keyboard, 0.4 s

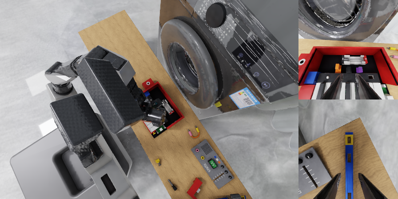R 380 791 -316, 1 100 1, 10 1 -99, 32. L 40 743 134, 43 86 28, 56 -1 -83, 20. Camera 1167, 0 97 23, 100 0 0

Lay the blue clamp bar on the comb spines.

R> f10
